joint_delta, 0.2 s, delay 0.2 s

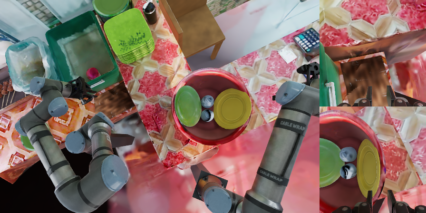R joints -92 -98 -80 -98 108 -22, 521 -458 534, -8 30 -95, 31 -90 -32, 24. L joints -30 -50 -137 -96 69 119, 276 408 371, 20 -36 -91, -84 -55 3, 24. Camera 219 -114 1382, 11 14 -98, 35 -93 -10

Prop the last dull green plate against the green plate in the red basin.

R500500500500500500499 L882445461464518536501
